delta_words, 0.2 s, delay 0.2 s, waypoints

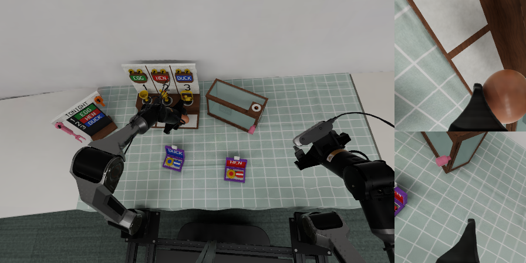R 266 602 212, -8 79 60, 85 -26 46, 65. L -138 773 400, 26 90 36, 51 -44 74, 41. Camera 850, -9 91 40, 100 9 0

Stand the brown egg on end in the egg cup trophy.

R down 1 tipaway 0 open 1 L left 90 up 50 away 38 tipaway 24 cw 15 tipleft 19 close 5
